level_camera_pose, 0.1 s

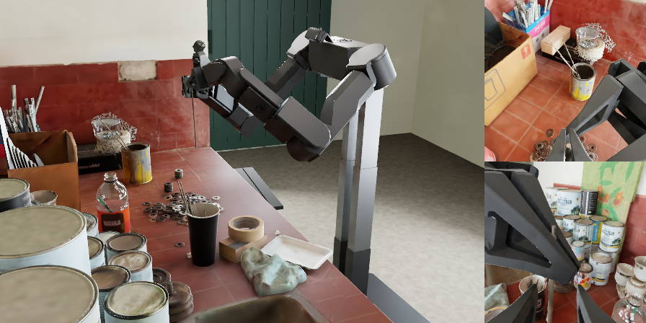R -158 380 1667, -15 1 -99, -99 -1 15, 31. L -161 352 1660, -70 40 59, 64 -2 77, 2. Base. Camera 792, 0 34 94, 100 0 0
R461595667485501401401499515031 L460588665430540559564498577002 B500500500

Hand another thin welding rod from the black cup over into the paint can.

R461594666486501401401499514000 L459587665429539559564499577000
